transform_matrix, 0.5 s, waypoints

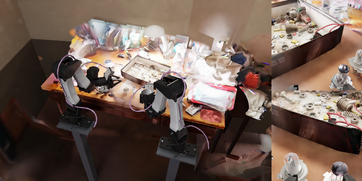R 297 -56 92, 93 29 -24, 30 -95 -1, 31. L 314 148 130, 64 -75 -19, -76 -65 1, 31. Camera -674 -285 1038, 69 22 -68, 30 -95 0
right matrix: 0.228 0.299 0.927 0.297 0.065 -0.954 0.292 -0.056 0.971 -0.007 -0.237 0.092; gripper: 0.031
left matrix: 0.127 -0.761 0.636 0.314 -0.135 -0.648 -0.749 0.148 0.983 0.010 -0.185 0.130; gripper: 0.031

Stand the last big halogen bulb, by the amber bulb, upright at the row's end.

right matrix: 0.259 0.254 0.932 0.238 0.088 -0.967 0.239 -0.060 0.962 0.020 -0.273 0.098
left gripper: 0.032
